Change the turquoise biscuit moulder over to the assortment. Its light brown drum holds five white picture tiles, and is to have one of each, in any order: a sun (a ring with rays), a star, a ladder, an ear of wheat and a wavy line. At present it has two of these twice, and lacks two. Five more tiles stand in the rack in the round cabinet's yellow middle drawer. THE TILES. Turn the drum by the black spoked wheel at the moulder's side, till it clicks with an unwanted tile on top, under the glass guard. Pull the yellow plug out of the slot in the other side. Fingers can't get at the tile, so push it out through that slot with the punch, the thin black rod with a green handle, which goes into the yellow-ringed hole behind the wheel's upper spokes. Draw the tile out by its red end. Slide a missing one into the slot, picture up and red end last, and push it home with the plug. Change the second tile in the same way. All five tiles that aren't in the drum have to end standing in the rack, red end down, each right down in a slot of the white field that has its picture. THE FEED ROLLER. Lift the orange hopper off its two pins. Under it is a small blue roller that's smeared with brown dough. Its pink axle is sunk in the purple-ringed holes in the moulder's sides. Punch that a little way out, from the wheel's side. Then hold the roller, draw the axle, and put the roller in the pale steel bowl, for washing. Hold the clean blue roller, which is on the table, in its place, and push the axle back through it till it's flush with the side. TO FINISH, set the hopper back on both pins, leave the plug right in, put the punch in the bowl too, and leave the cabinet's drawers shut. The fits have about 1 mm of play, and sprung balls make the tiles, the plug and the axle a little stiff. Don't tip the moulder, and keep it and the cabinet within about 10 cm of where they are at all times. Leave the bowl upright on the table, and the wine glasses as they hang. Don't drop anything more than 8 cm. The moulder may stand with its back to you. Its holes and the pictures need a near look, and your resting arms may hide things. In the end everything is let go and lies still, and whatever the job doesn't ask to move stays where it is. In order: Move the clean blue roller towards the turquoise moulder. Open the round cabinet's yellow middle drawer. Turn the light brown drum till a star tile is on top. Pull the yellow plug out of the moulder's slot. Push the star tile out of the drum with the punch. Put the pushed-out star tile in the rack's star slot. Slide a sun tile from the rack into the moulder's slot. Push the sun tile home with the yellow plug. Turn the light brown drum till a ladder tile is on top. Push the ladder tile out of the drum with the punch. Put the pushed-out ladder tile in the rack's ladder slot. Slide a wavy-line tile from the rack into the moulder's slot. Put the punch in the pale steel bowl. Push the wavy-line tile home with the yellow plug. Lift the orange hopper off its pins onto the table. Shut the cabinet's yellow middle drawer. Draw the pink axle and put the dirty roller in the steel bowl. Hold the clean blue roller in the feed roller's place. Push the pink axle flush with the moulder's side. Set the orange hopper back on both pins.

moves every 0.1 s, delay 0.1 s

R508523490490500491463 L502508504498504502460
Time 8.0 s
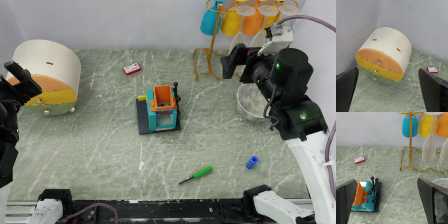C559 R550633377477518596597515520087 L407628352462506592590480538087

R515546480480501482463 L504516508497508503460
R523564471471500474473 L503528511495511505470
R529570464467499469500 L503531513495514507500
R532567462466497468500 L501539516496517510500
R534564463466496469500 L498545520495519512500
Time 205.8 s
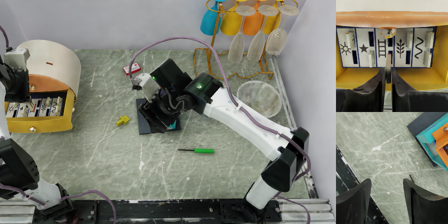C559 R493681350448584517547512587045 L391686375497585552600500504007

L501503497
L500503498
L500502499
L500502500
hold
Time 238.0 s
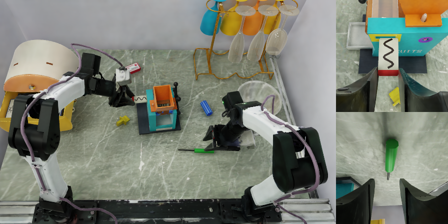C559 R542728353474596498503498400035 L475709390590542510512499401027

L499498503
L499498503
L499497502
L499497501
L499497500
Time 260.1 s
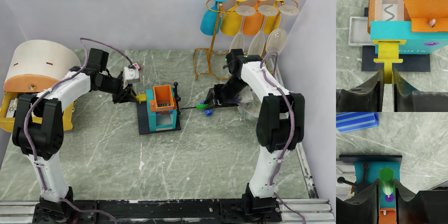C559 R543714386470595498514503401016 L477709392584553512513500401010

L500500498
L500500498
L500500498
L500500498
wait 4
L500498500
L500498500
L500498500
L500498500
L500498500
L500498500
L500497499
L500497500
L500497499
hold
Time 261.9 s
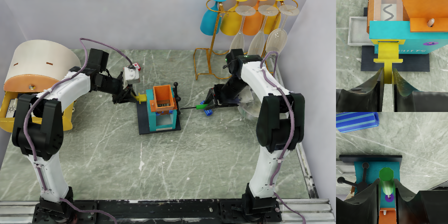C559 R543714386470595498514503401016 L477709391584553512513500401010

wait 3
L501500500
L502500500
L504499500500501499491
L505498500
L506498501
L507497502501501498491
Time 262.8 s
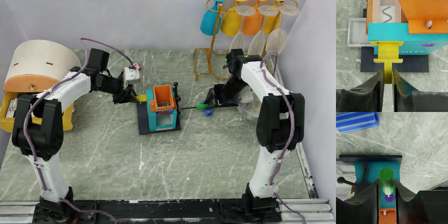C559 R543714386470595498514503401016 L478709391584553511513500401010

L510497502
L513497503
L514497503
L515497503501502498491
L517497503501502497491
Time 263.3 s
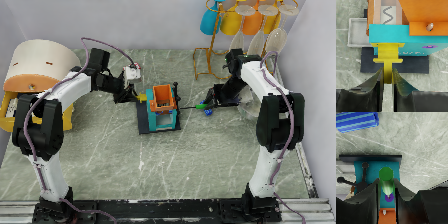C559 R543714386470595498514503401016 L478709391584554512514500401010

L518497503501503497491
L519497503501503497491
L520497503501503497491
L520497502500503496491
L518497502500504496491
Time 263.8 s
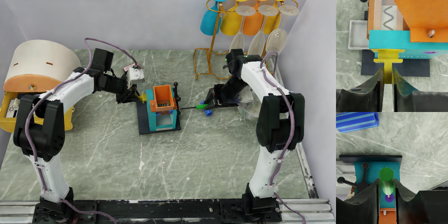C559 R543714386470595498514503401016 L480709392583554513515501401010

L516497502500504496491
L515497502500504496491
L514497502500504496491
L514497502500504496491
L514497502500504496491
L512497501500504496491
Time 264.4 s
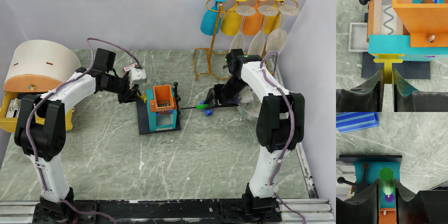C559 R543714386470595498514503401016 L482709392583555513515502401010

L509497500500503496491
L506497500500502496491
L506497500500502496491
R497500499 L503498500500501498491
R495500499500501500490 L500500500500500500491
R493500498 L500500500500500500540
R492500498 L500500500500500500540
R490501497 L493494496499500500540
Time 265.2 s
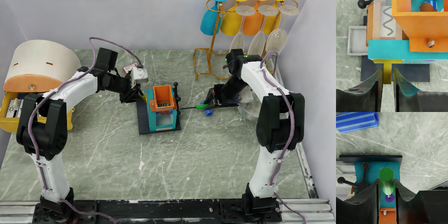C559 R543714386470595498514503401016 L484708392584553511513501401029

R488501496 L480491496498499502516
R489501496 L473486496496497504512
R492501497 L465481496495495506506
R495501498 L462478492488486514500
R496501498 L459478488481477522500
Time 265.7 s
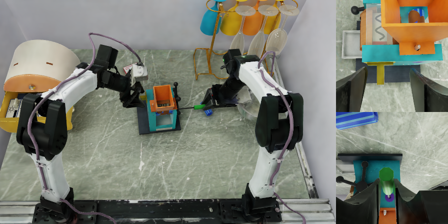C559 R541714386470595498514502401016 L483704389584553506511495401061

R496501498 L461472484477467529500
R495501498 L460468483476460534500
R496501497 L464465481478455535500
R496500497 L463464481481451534500
R498498498 L468467485488447531526
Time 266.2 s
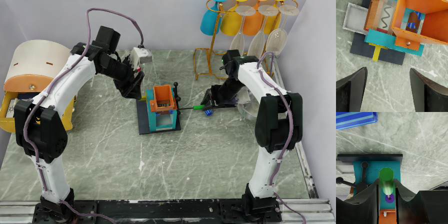C559 R540715385470595498513502401016 L480689387567573516542481411061

R500496500 L473471488493445528526
R500496500 L484483491498444524519
R501496500 L493491495503444521500
R501496500 L500504500509442517500
R501497500 L505510505514440514500
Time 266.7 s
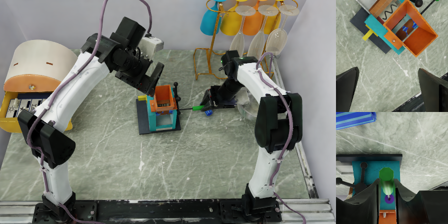C559 R540715385470595498513502401016 L486676380538585537582489444086

L510513509520441510500
L513515513525443506500
L511516515527450503500
L508516515527457502500
L500514516523467504500
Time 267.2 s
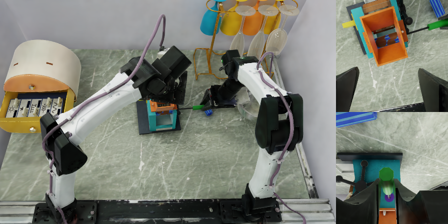C559 R540714385470595499513503401016 L503679373512579560599495487086

L495512516520475505500
L485509519515481507500
L478506520513485508500
L475504521511487509500
L474504520510489510500
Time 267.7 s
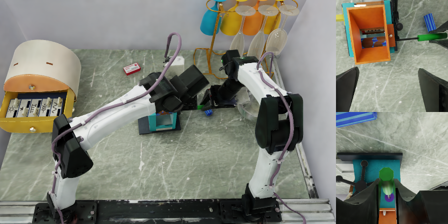C559 R540714385470595499513503401016 L509682372504571570600491503086

L474504519509490511500
L474505518508491511500
L476504517507492510500
L480501515507493508500
L484497513507494506500
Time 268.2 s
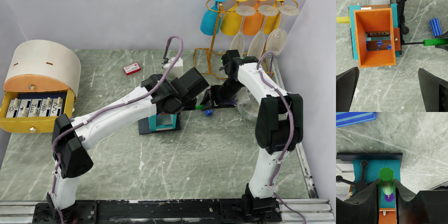C559 R540714385470595499513503401016 L507684373499570572600495507086

L487495511506495505500
L492495507504497503500
L495496504503498502500
L498497501
hold
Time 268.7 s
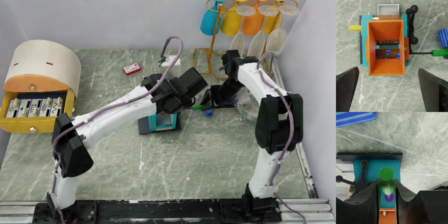C559 R540714385470595499513503401016 L503684376492565575599499511086

hold
hold
L501500499
L501500499
L501500499
L501500499
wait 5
L501508505499500499500
L501516511498499498500
L500523515
L499530518
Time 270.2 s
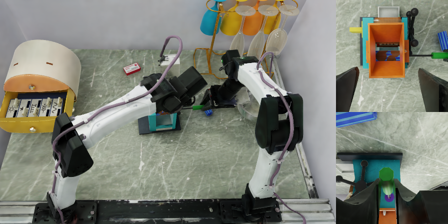C559 R540714385470595499513503401016 L503684378492565575599498513086

L498534516498499500500
L498532514498500501500
L500523510
L501514506
L502507503
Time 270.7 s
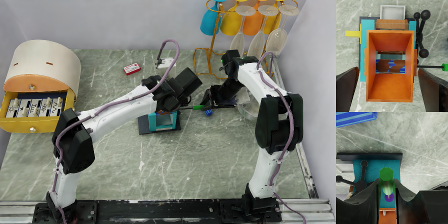C559 R540714385470595499513503401016 L501694383489567573599500516086

L502505501
L501505501
L500505500
L500503500
hold
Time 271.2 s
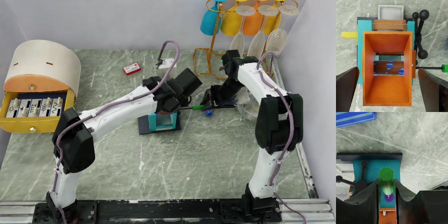C559 R540714385470595499513503401016 L501695383490567574599499514086

hold
hold
hold
L499499500500500500460
L499499500500500500460
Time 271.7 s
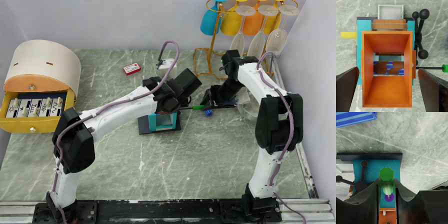C559 R540714385470595499513503401016 L501695383490567574599499514081

L500499500500500500460
L500499500500500500460
L500499500500500500460
L500499500500500500460
hold
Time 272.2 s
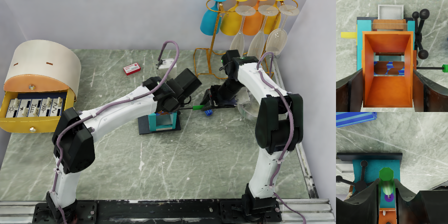C559 R540714385470595499513503401016 L501695383490567573599499514060

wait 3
L498493499
L497487497499500502490
L496479497
L496471497499501502490
L479462502498502502490
L463456508497502502490
L449453513497502501490
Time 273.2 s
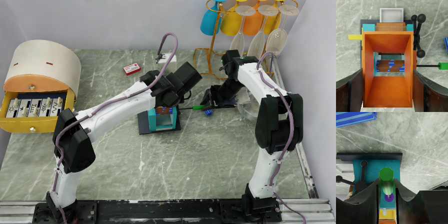C559 R540714385470595499513503401016 L500689384490568572599501513060

L443444515
L451447513503502495490
L463455512506503493490
L471478513508504492490
L475500516508504493490
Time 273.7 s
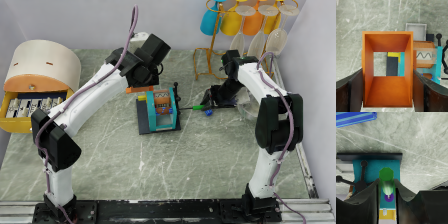C559 R540714385470595499513503401016 L479677391488570570599501516060

L476527518508505494490
L476537524510504494490
L475547525511505494490
L477549526513505493490
L478549526514505494490
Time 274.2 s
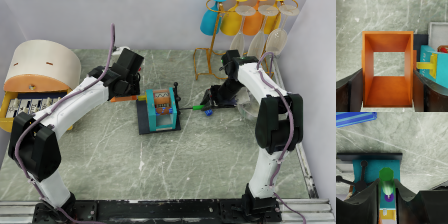C559 R540714385470595499513503401016 L463698393488572568599503515060

L478548524514504494490
L485539521513504495490
L491532519511503496490
L500527515508503497490
L504529510505502498490
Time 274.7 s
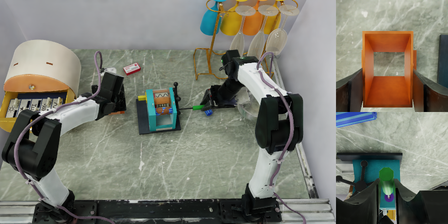C559 R540714385470595499513503401016 L451722394489571570599502514060

L506519507503502498490
L507508507504502498490
L506501505503502498490
L505501503502502498490
L505501502
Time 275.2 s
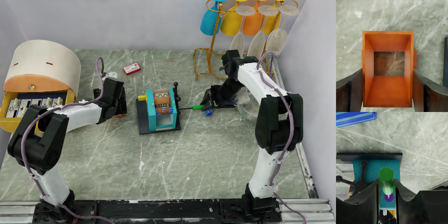C559 R540714385470595499513503401016 L451728396490569571599501513060

L504501502
L503501502
L503501502
L502501501
hold
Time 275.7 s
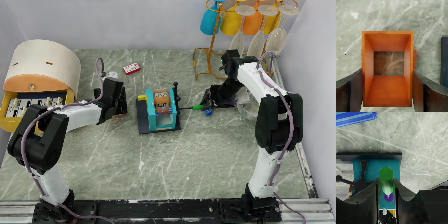C559 R540714385470595499513503401016 L452728396492569572599500512060

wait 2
R498500500
R497500500
R496500500
R495500500
R494500499
R493500499
R491500499500501500490
R489500499
R488500499
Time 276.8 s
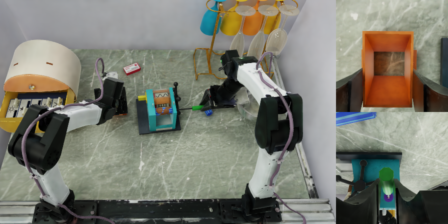C559 R539714385470595498514503401016 L452728396492568572599499511060

R487500499
R488500500
R486500499
R483500499
R482500499
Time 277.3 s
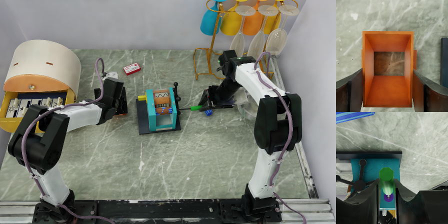C559 R538714384471596498513502401016 L452728396492568572599499511060

R481499499
R482500499
R485500500
R484500500
R483499499
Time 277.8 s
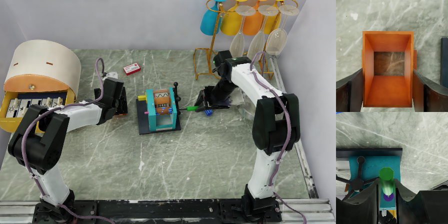C559 R534714384471596498512502401016 L452728396492568572599499511060

R483499500
R485499500
R488499500
R490499500
R491499501
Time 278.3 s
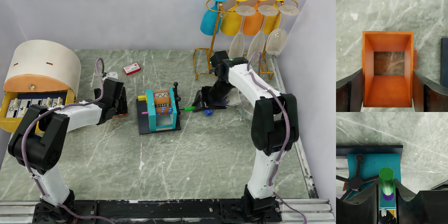C559 R532714383471596498512502401016 L452728396492568572599499511060

R491499501
R491499501
R492499501
R494499501
R498500501
hold
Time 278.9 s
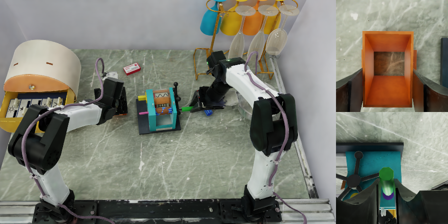C559 R529714383471596498513502401016 L452728396492568572599499511060

hold
hold
R512500501500499500490 L500500500500500500528
R523500502 L500500500500500500528
R534500503500497500490 L498490493498500501526
R543501503501496500490 L497480488496499502500
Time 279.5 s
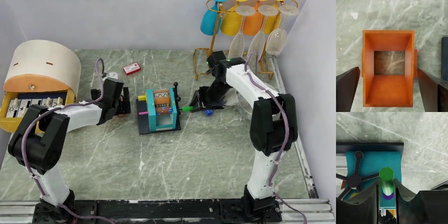C559 R530714384471596499513503401016 L452729396492569572599500511084

R548499502503490500490 L498462488
R546497501505483500490 L501442493502499500500
R543491501511470501490 L501438493506499497500
R539485501516459501490 L498447487507500496500
R537481504520453501490 L489466467503500497500
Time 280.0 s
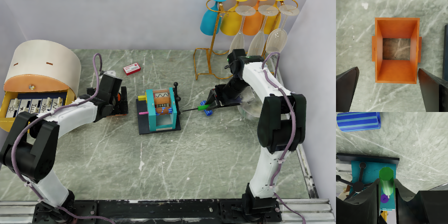C559 R546713386471596501526509404015 L450721390490573568599503511086

R537479505521451501490 L483482452498501499500
R536480505521451500490 L474492431495501499500
R537481505521451499490 L470492422494502499500
R537481505521451498490 L467490419496502498500
R536481505522451497490 L467489421497503498500
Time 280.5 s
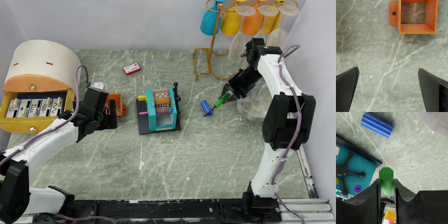C559 R558706390470595509570529435016 L442715369493574566600502509086

R536481506523452496490 L469492432498504499460
R537482507523452495490 L473496440498505500460
R537482509523453494490 L476497453499508500460
R538483511524453493490 L477497462500510500460
R537485513525453491490 L476495475501511500460
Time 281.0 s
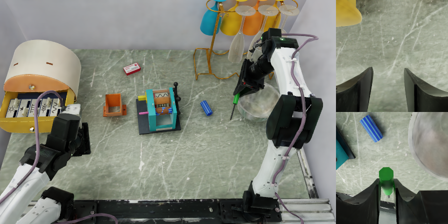C559 R570699394469593518593533487016 L430710346497572570600497507036

R537487515525453490490 L478493485503512501471
R537490519525454489490 L476493499503512501493
R536493522525456488490 L474490509506513502500
R533497521523461489490 L467488520508511502500
R530499521521465490490 L464484529510510503500
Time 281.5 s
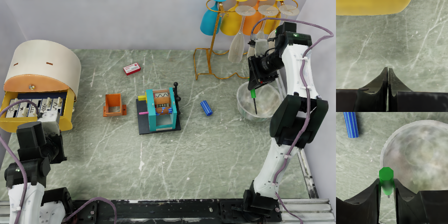C559 R581696399470592526589518541016 L415709341496571571600497509000

R524498520518474493490 L464481535511508504500
R519499518515481496490 L464476537513507505500
R514498514511488498490 L469470541515506507500
R509497511508492500490 L471465543517504508500
R507498508506495501490 L478464550520504508500
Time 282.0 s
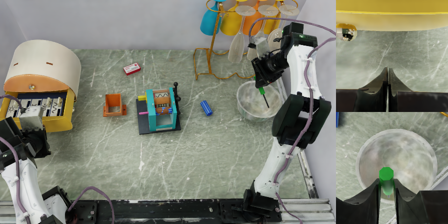C559 R587696402470590531577504564016 L402712348497571570599495509000

R506498507505497502490 L484463556521503508500
R506497507505498502490 L488462562526503508500
R506497507505498502490 L491461567529503507500
R505497506504499502490 L490461567531501507500
R503498505503499501490 L491466566531500506500
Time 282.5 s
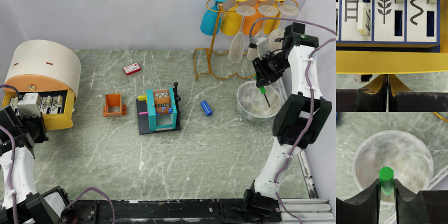C559 R588696403469590532575502566016 L398709363497561579600498506000

R500498503 L495472562529500505500
R499498502 L496474558527499504500
R499498501 L496478550523499502500
L497481543518499502500
L498481535514499501500
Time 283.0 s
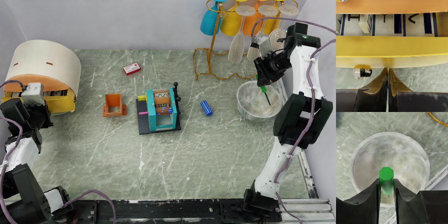C559 R589696404468588534575502566016 L397710380496545589600498505000

L499482530510500501500
L499479523509500502500
L498475519510500502500
L497470518511500503500
L497469517511500503500
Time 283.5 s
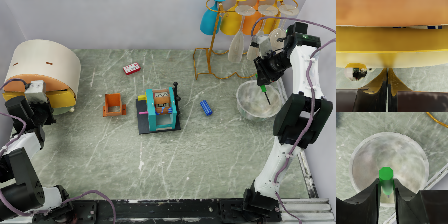C559 R589696404468588534575502566016 L398714384497544590600497505000

L497470517510500503500
L497470517510500503500
L497471516510500503500
L497475514509500503500
L498485507506500502500
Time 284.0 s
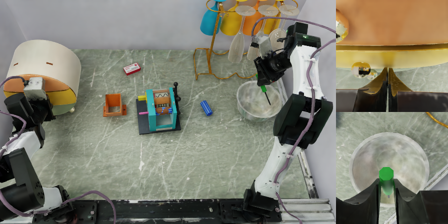C559 R589696404468588534575502566016 L397709387496539592600498505000

L499493503
L499493502
L499493502
L499494502
L500495502
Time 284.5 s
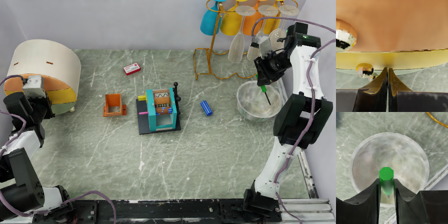C559 R589696404468588534575502566016 L397708388496537593600498505000

L500496501
L500497500
hold
hold
hold
